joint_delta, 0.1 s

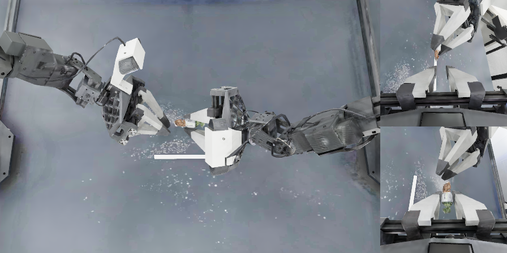R joints 1 11 41 50 -29 -72, 49 -12 101, 30 80 -53, 85 3 53, 20. L joints 24 8 46 75 -38 -80, 42 55 99, -32 -79 -52, -84 -1 54, 18. Camera -169 -9 788, 29 1 -96, 0 -100 -1

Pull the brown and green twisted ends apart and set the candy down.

R509514487505484499493 L507501492502491498499
